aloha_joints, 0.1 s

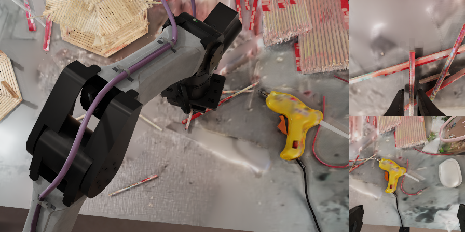R joints -14 75 90 -79 -7 -11, 273 -278 307, 45 1 -89, -2 -100 -3, 90. L joints -35 131 97 -57 0 -19, 350 -13 20, -1 0 -100, -27 -96 0, 12. Camera 9 -8 867, 35 3 -94, 2 -100 -3
[-0.605, 2.282, 1.689, -0.987, 0.007, -0.330, 0.13, -0.244, 1.305, 1.564, -1.383, -0.124, -0.187, 1.00]

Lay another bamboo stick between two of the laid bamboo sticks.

[-0.605, 2.283, 1.673, -0.970, 0.009, -0.318, 0.13, -0.244, 1.305, 1.564, -1.383, -0.124, -0.187, 1.00]
